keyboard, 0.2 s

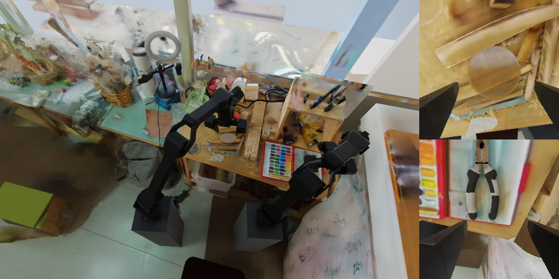R 462 868 356, -1 100 0, 100 1 -9, 69. L 85 895 562, 15 99 -4, 94 -15 -29, 86. Camera 1039, 0 86 51, 100 0 0

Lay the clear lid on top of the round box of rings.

L> d2 f9 w1
